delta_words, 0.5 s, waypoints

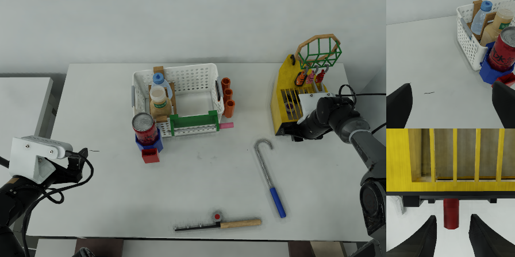R 292 786 359, -2 99 16, 100 0 8, 30. L -292 587 240, 18 58 80, 97 1 -22, 76. Camera 854, -2 90 44, 100 3 0

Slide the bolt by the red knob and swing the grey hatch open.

R left 1 down 16 away 5 tipaway 0 close 1 L tipaway 0 open 1
